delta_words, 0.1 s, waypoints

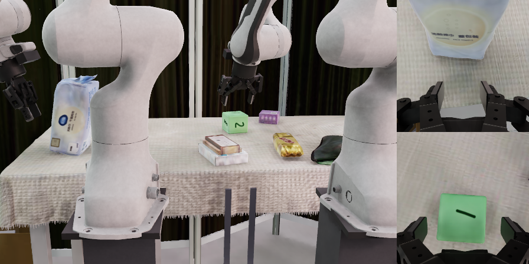R 129 273 1389, -12 93 35, 94 0 34, 85. L -470 268 1185, 38 93 -2, -4 0 -100, 43. Camera 375, 0 26 97, 100 0 0

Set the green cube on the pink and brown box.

R left 5 down 60 away 6 cw 4 close 1 L right 0 tipaway 0 close 1
